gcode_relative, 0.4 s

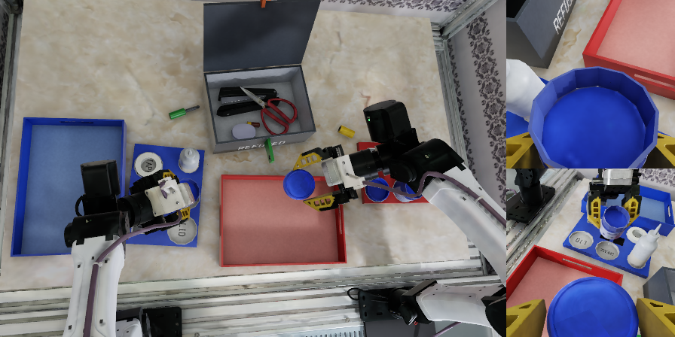R 263 -26 202, -19 87 -45, 95 27 12, 59. L 263 207 88, 31 -72 -62, -94 -35 -7, 56. Camera 153 202 860, 20 -19 -96, -5 -98 19

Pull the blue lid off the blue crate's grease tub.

T1 G91 G1 X0.0 Y0.0 Z0.0 A0.0 B0.0 C0.0 S18.8
T2 G91 G1 X3.1 Y0.2 Z-25.5 A0.2 B-0.2 C0.2 S15.3
